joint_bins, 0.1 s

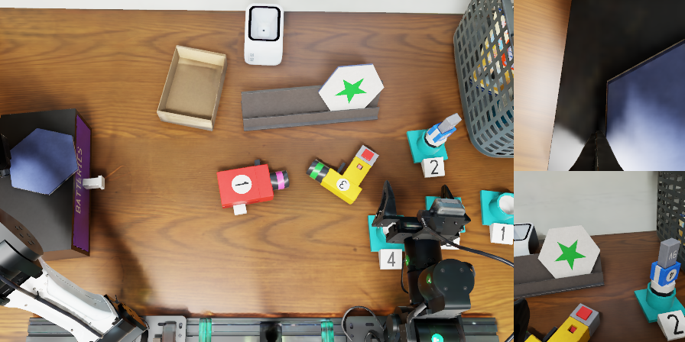R joints -1 1 0 -5 2 4, 243 -256 182, 100 -4 -8, -4 -100 -4, 98. L joints 43 113 93 -67 7 24, 298 500 115, 11 -4 -99, 30 -95 8, 0. Camera 26 34 900, 33 -2 -94, 0 -100 2

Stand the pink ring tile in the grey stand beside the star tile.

128 128 128 128 128 128 255 127 127 127 128 128 126 0
